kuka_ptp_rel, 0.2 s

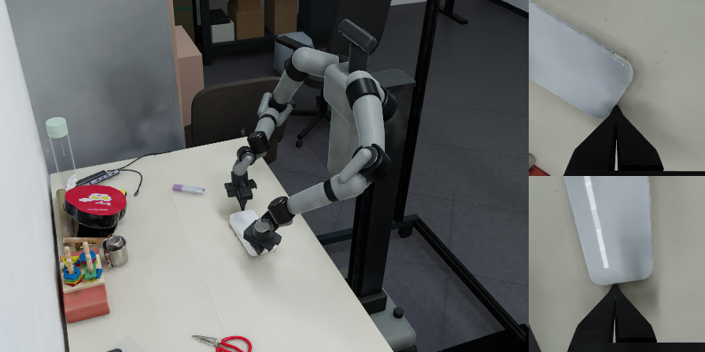R joints -15 35 -52 -125 -41 65 -73, 364 -33 28, 1 25 -97, 99 -13 -2, 0. L joints -44 59 -67 -94 -36 -27 -46, 384 191 24, 1 -23 -97, -53 82 -20, 0. Camera 865 1483 1254, -29 -77 -56, -93 36 0

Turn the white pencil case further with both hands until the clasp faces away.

R: PTP_REL {A1 0.58, A2 0.36, A3 -0.73, A4 -1.17, A5 -0.46, A6 1.45, A7 0.75}
L: PTP_REL {A1 -0.12, A2 -1.54, A3 1.03, A4 2.23, A5 -1.06, A6 -2.60, A7 -0.10}
